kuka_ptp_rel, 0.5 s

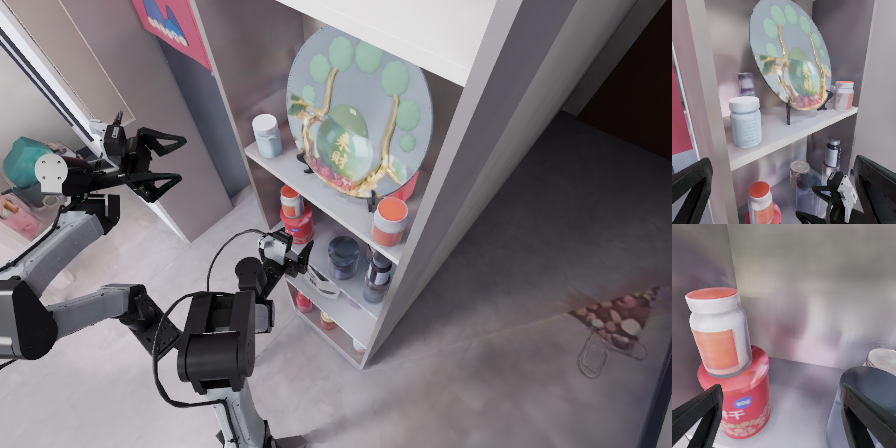R joints 46 117 40 70 32 3, 391 54 175, 97 23 -10, 24 -97 1, 84. L joints 40 58 36 57 77 -34, 275 234 440, 76 -63 13, -64 -77 0, 98. Camera 138 -305 921, 40 35 -85, 66 -75 0

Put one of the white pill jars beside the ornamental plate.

R: PTP_REL {A1 1.28, A2 2.84, A3 4.54, A4 -1.79, A5 -2.42, A6 -0.28}
